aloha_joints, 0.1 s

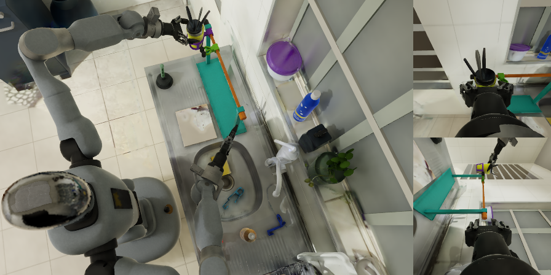R joints -145 -72 82 106 24 -29 41, 568 160 313, 69 72 1, -1 -1 100, 44. L joints 56 33 13 -89 -115 4 20, 541 631 349, 88 0 -48, -1 -100 0, 95. Camera 347 -166 1444, 8 28 -96, 96 -29 0
[0.978, 0.571, 0.222, -1.559, -2.000, 0.069, 0.350, 0.93, -2.529, -1.248, 1.434, 1.848, 0.421, -0.503, 0.719, 0.44]

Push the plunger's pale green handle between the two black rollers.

[0.975, 0.576, 0.230, -1.563, -1.998, 0.070, 0.352, 1.00, -2.529, -1.248, 1.434, 1.848, 0.421, -0.503, 0.719, 0.45]
